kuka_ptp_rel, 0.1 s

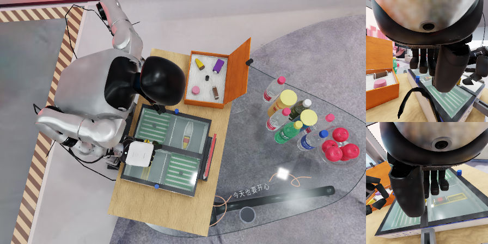R joints 39 2 -10 -46 -62 -23 -5, 62 -88 261, -2 51 -86, 100 -5 -6, 37, tips 6 86 207, -10 173 199, -14 78 131, -32 79 122, -52 87 115. L joints 13 52 -27 -34 72 6 42, 88 39 287, -10 -60 -79, -69 61 -38, 1, tips -59 -112 197, -68 -150 184, -50 -79 119, -66 -79 108, -83 -83 96. Camera 234 -315 1457, -4 27 -96, 99 16 0

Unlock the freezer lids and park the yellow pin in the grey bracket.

R: PTP_REL {A1 -0.05, A2 0.01, A3 -0.05, A4 -0.28, A5 0.01, A6 0.06, A7 0.44}
R: GRIP(0.0)
L: GRIP(0.0)
